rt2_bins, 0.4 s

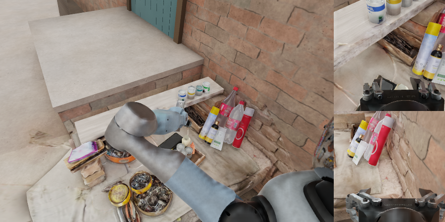R 303 -334 232, 79 21 -58, 26 -97 0, 104. L 607 231 266, 58 -24 -78, -35 -94 2, 62. Camera -143 393 1099, 72 -7 -69, -8 -100 1

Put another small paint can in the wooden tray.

0 128 128 128 128 128 128 0 198 130 182 130 126 91 97
